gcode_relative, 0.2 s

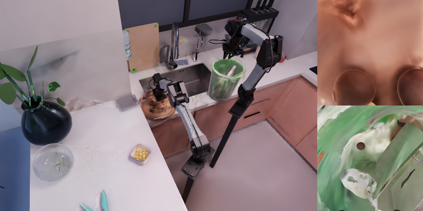R 236 -387 196, 17 -10 -98, -74 -67 -6, 29. L 525 -26 -120, 29 -15 -95, -91 28 -32, 28. Camera -139 727 969, 43 -49 -76, -75 -66 0

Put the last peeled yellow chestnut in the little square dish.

T1 G91 G1 X0.0 Y0.0 Z0.0 A0.0 B0.0 C0.0 S28.8
T2 G91 G1 X0.4 Y0.2 Z1.3
